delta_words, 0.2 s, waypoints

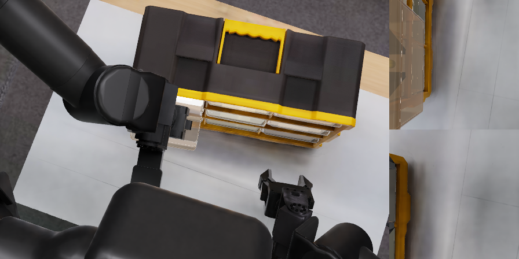R 182 1139 85, 9 86 49, -98 1 18, 59. L -46 1009 176, 7 99 10, -98 5 19, 21. Camera 1248, 0 99 16, 100 0 0

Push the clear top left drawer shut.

R right 0 open 1 L left 2 up 18 near 2 tipaway 0 open 1
